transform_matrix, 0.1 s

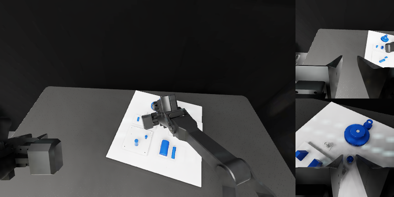R 572 -74 23, 61 19 -77, 29 -96 0, 25. L 356 257 270, 76 2 -65, 1 -100 -1, 32. Camera 234 16 581, 62 -6 -78, -2 -100 6
right matrix: 0.733 0.293 0.613 0.572 0.223 -0.956 0.191 -0.074 0.642 -0.004 -0.767 0.023; gripper: 0.025
left matrix: 0.655 0.011 0.756 0.356 -0.004 -1.000 0.018 0.257 0.756 -0.014 -0.655 0.270; gripper: 0.032

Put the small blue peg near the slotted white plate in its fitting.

right matrix: 0.734 0.292 0.613 0.572 0.221 -0.957 0.190 -0.074 0.642 -0.004 -0.767 0.023; gripper: 0.000
left matrix: 0.655 0.011 0.755 0.356 -0.004 -1.000 0.018 0.257 0.755 -0.014 -0.655 0.270
